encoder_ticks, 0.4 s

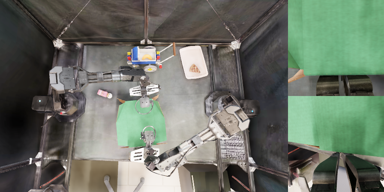R joints 34 28 -15 -30 58 137, -241 44 123, 16 50 -85, 4 -86 -50, 0. L joints 14 26 -4 -22 71 102, 30 -2 79, -37 -7 -93, -14 99 -2, 0. Camera -144 -1 987, 21 1 -98, 2 -100 -1
2438,2369,1877,1711,2708,3602,0,2203,2338,1998,1793,2853,3203,0

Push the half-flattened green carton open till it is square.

2452,2462,1707,1675,2818,3698,0,2153,2418,1861,1807,2938,3259,0
